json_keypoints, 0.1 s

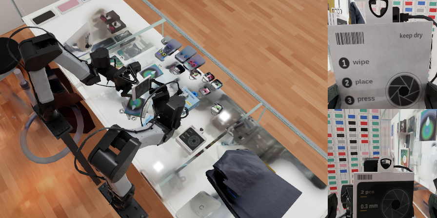R 350 -50 186, 35 92 -18, -3 -18 -98, 98. L 309 12 175, 19 -98 -1, 4 -1 100, 89. Camera -52 -538 1099, 35 38 -86, 73 -68 0
{"right": {"points": [307.5, -159.7, 207.9, 351.6, -38.8, 244.2, 347.9, -60.3, 128.0]}, "left": {"points": [286.7, 130.0, 176.6, 311.2, 11.7, 229.2, 306.7, 12.4, 120.7]}}

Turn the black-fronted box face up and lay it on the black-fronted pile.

{"right": {"points": [307.5, -159.4, 208.3, 351.8, -38.5, 244.5, 348.1, -60.1, 128.3]}, "left": {"points": [288.2, 129.4, 178.8, 312.4, 11.3, 225.8, 309.4, 11.9, 128.9]}}
